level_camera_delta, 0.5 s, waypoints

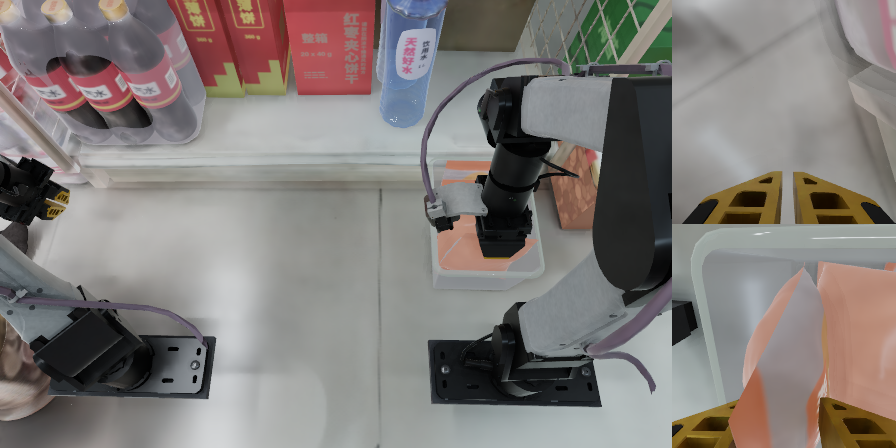R 200 636 272, 0 97 -23, 3 23 97, 29. L -503 708 382, 13 97 21, 47 -24 85, 4. Camera 783, -3 90 43, 100 3 0

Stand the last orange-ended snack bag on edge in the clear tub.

R500531497498500500498 L500500500500500500499
